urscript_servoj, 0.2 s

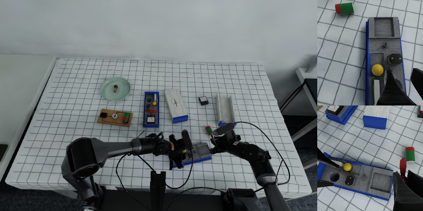R joints 0 50 -28 35 40 -48, 221 -216 142, 55 36 -76, 50 -86 -5, 13. L joints -62 96 -57 -18 20 27, 173 -86 90, 16 -56 -82, -96 -27 -1, 31. Camera -133 21 928, 55 2 -83, 5 -100 1
servoj([0.0015, 0.8776, -0.4951, 0.6084, 0.7003, -0.8348]) # right
rq_move(222) # right
servoj([-1.0861, 1.6720, -0.9937, -0.3201, 0.3437, 0.4706]) # left
rq_move(175) # left

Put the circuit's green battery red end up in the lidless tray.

servoj([0.2669, 0.9041, -0.5383, 0.2386, 0.6295, -0.2944]) # right
rq_move(243) # right
servoj([-1.0584, 1.5842, -0.9277, -0.2924, 0.3598, 0.4400]) # left
rq_move(166) # left
